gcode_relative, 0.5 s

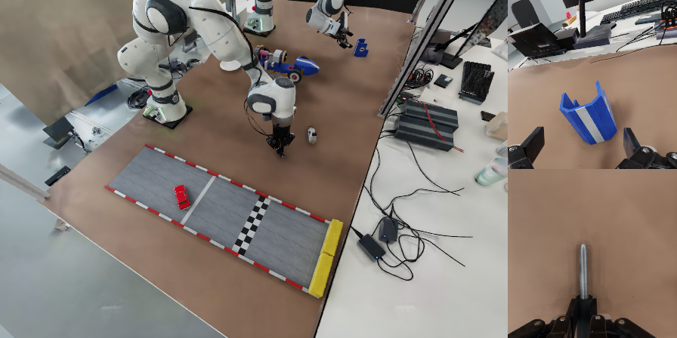R 612 -483 16, 6 -6 -100, 68 73 0, 18. L 657 493 89, 76 45 -46, 33 -88 -33, 88. Camera 846 -1128 869, -28 48 -83, 87 49 -2

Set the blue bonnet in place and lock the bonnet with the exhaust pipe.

T1 G91 G1 X0.0 Y0.0 Z0.0 A0.0 B0.0 C0.0 S0.0
T2 G91 G1 X6.6 Y3.7 Z-4.2 A-10.3 B-5.3 C7.4 S88.0
